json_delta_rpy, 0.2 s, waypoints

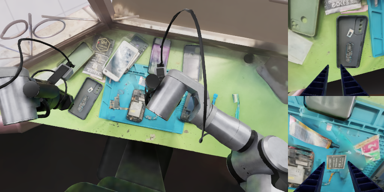R 286 -11 15, 0 0 -100, 37 -93 -1, 54. L 185 335 74, 0 0 -100, -21 -98 0, 28. Camera 283 59 758, -1 0 -100, 30 -95 0

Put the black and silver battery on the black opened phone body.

{"right": {"position": {"x": 1.2, "y": -0.6, "z": -0.1}, "rotation": {"roll": 0.0, "pitch": 0.0, "yaw": -0.1}, "grip": 0.54}, "left": {"rotation": {"roll": 0.0, "pitch": -0.1, "yaw": 0.0}, "grip": 0.28}}
